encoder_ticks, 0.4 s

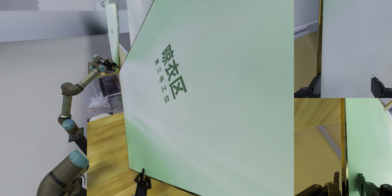R joints 35 -63 83 -41 -20 -125, 610 -497 280, 58 81 -11, -62 52 58, 31. L joints 120 -61 39 -106 -152 -119, 682 576 643, 68 -62 -38, -72 -67 -19, 80. Camera 509 -753 1195, 32 71 -62, 91 -41 0
2451,1336,2997,1582,1823,629,31,3411,1355,2496,839,322,698,80

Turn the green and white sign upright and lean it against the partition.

2451,1336,2997,1582,1823,629,20,3419,1409,2395,898,317,711,81
